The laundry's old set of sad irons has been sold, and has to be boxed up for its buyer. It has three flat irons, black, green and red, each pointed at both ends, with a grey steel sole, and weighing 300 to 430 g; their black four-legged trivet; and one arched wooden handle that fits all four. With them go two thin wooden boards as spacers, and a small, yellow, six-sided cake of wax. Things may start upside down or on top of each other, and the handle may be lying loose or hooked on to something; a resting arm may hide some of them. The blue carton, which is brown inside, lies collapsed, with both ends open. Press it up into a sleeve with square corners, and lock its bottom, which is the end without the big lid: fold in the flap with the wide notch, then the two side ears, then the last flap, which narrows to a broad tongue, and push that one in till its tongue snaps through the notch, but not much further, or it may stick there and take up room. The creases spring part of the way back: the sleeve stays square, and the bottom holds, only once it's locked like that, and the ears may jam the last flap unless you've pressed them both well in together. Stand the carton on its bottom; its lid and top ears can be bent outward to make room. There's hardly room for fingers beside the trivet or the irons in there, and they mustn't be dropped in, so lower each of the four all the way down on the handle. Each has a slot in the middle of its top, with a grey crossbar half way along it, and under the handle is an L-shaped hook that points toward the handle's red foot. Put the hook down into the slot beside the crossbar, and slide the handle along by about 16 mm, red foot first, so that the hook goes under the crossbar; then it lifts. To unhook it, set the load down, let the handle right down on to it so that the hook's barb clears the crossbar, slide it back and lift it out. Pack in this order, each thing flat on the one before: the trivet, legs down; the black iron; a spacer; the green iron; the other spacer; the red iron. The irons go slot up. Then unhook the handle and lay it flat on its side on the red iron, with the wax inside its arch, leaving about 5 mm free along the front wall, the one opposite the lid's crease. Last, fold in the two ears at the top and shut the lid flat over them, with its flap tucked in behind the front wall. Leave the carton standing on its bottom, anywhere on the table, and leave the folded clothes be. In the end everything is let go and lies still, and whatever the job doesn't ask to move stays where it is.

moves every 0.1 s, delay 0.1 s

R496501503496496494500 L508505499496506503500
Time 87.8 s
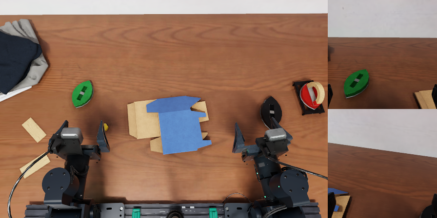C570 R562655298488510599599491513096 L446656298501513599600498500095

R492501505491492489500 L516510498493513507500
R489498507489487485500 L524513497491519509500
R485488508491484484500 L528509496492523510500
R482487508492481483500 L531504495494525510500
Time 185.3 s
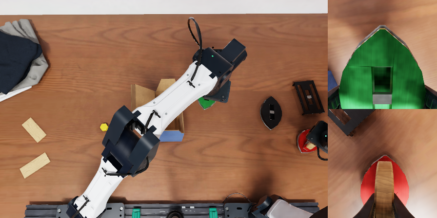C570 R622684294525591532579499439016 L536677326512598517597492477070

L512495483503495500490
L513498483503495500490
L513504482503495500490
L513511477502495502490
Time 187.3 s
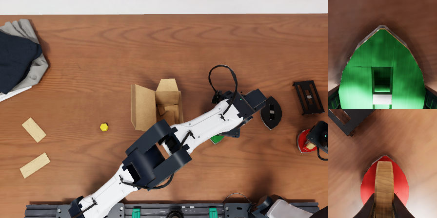C570 R622684294525591532579499439016 L546698304500600509599501486070

L505493504504499499490
L505493503504499499490
L505493503504499499490
L504493503503499499490
L504493504503500499490
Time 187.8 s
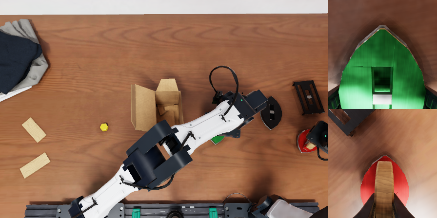C570 R622684294525591532579499439016 L546699304500600510599501486070

L503493505
L502495504
L501496502
L501497501
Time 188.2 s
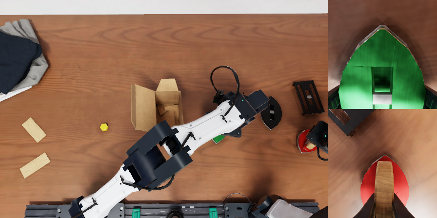C570 R622684294525591532579499439016 L547698305500599512599501486070

L501497501
L501497500
L501497500
L501497500
L501497500
L501497500
L501498500
L500498500
L500498500
L500498500
L500498500
L500498500
hold
R500503500
R500506500
R500509500
R500511500
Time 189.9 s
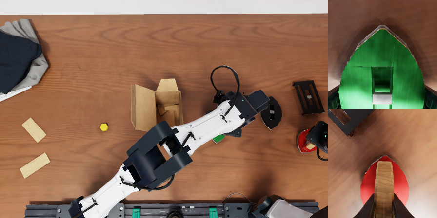C570 R622684294526591532579499439016 L547698305500599512599501486070

R500512500
R500514499
R499516499
R498518498498500502490
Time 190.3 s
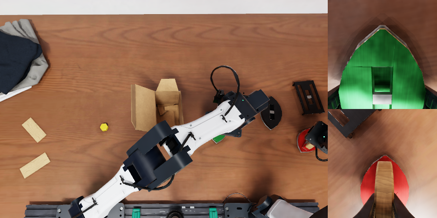C570 R623685295527590534579499439016 L547698305500599512599501486070

R498515498498500502490
R498512498498500502490
R498511497497500502490
R498511497497500502490
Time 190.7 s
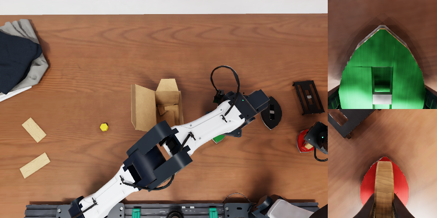C570 R623687295527590534579499439016 L547697305500599512599501486070

R497511497497500503490
R498511497497500503490
R497510497497500502490
R500500500500500500490
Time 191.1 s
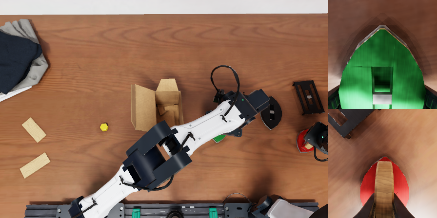C570 R623687295527590534579499439016 L547697305501599512599501486070

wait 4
L500503500
L500506500
L500508500
L499509499
L499510499
L499511499
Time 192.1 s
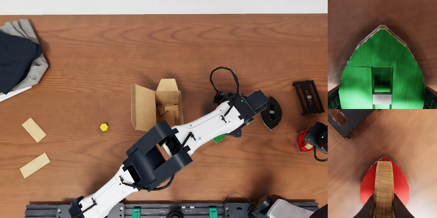C570 R623687295527590534579499439016 L547698305501599513599500486070

L499512499
L499514499
L498514498
L497514498
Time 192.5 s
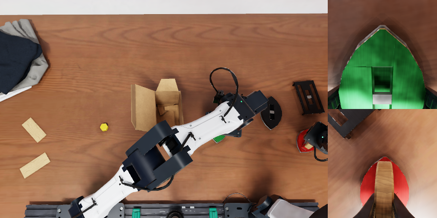C570 R623687295527590534579499439016 L548699305503599513599499486070

L497514498498499503490
L497514498498499503490
L497514498
L497514498498500503490
L497514498
L497514498
L497513498
L497513498
L497513498
L500500500500500500490
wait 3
L500501500500500500525
L500501500500500500525
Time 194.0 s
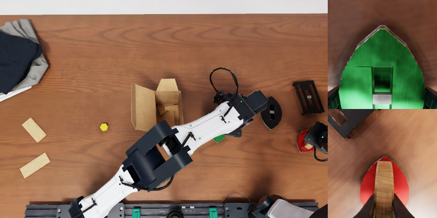C570 R623687295527590534579499439016 L548699305503599513599499486073

L500500500500500500517
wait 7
R501501502
R502501503498500501490
R503501504
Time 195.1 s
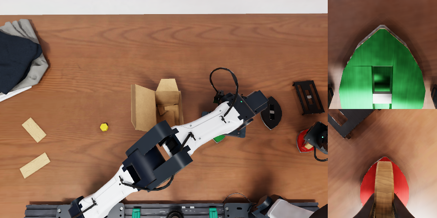C570 R623687295527590534579499439016 L548699305503599513599499486094

R504501505497500502490
R505501506
R506501508
R505500506
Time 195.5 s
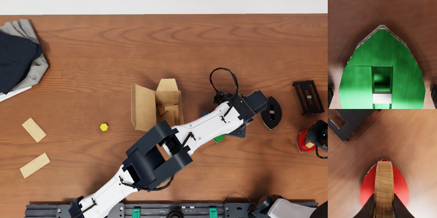C570 R624687296525591532579499439016 L548699305503599513599499486094

R505500506
R505500507
R505500507
R503500505
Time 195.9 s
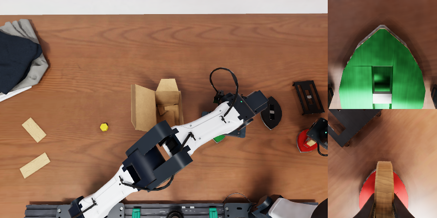C570 R625687298525591532579499439016 L548699305503599513599499486094

R502500504
R502500503
R502500503
R501500503
R501500503
R501500503
R501500503
R502494503501500498490 L498485500
R502489503503500497490 L497471500
R503484504504500496490 L498456502
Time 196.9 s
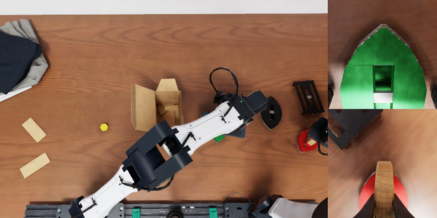C570 R626687298525591532579499439016 L547698305501599512599501486094

R503483504504500496490 L503457506502500496500
R503483504504500496490 L496454507503500495500
R503484503504500496490 L485449505503501496500
R502485503504500496490 L479441504503502496500
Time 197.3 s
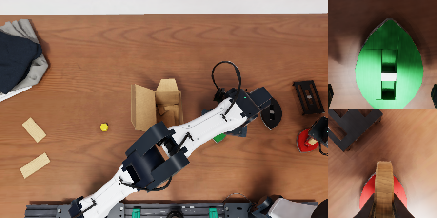C570 R626686298526591533579499439016 L546691304499599511599503486094

R502485503504500496490 L481448505503501496500
R502487503503500497490 L475456505502501497500
R501490502502500497490 L468463503
R501491502502500497490 L462461501
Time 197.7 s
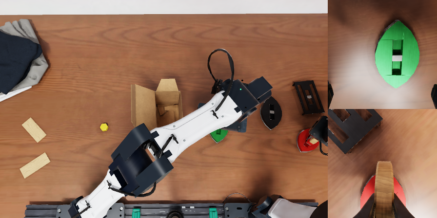C570 R626684299527590534579499439016 L541679305501599513599501485094

R501491502502500498490 L471463502
R500478510501495498490 L464455501501500497495
R498467518500489498490 L454450499500500498495
R499468528501485498490 L450450500500499498495
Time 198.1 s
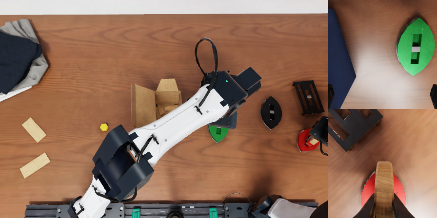C570 R625683298526591533580499440016 L531669305500599512599502486091

R499475533503482497490 L455453501501499497500
R495489531500481499490 L460461498
R493498523499484501490 L470474496
R493499524499483501490 L467477497500499498500
